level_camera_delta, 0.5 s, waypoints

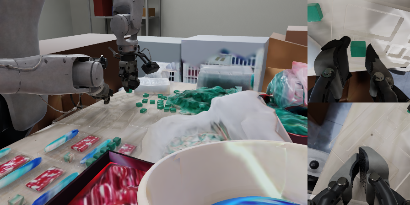R -188 322 944, 7 57 82, 100 0 -9, 0. L -101 305 1008, 1 100 0, -57 1 -82, 18. Camera 352, 0 34 94, 100 1 0

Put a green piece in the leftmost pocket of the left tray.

L486507501501521501482
